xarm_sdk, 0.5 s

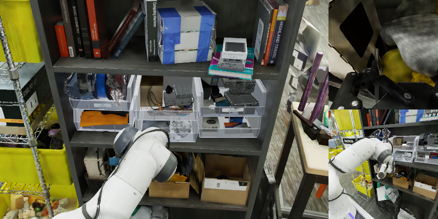R 680 132 121, 74 42 -53, 37 -91 -20, 87. Camera -408 -273 1285, 82 12 -56, 15 -99 0
arm.set_servo_cartesian([680.0, 132.1, 120.8, -159.5, -55.9, 4.9])
arm.set_gripper_position(847)

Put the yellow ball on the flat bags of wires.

arm.set_servo_cartesian([694.6, 139.3, 101.4, -160.0, -55.8, 5.6])
arm.set_gripper_position(850)
